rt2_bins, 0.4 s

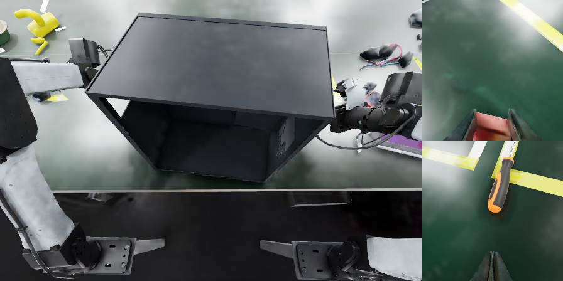R 390 -336 80, 61 30 -73, 35 -93 -8, 1. L 547 278 44, 58 -49 -65, -62 -78 4, 25. Camera 54 6 554, 45 1 -89, 2 -100 0

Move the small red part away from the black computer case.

0 113 127 126 136 110 135 255 98 148 126 128 127 134 201
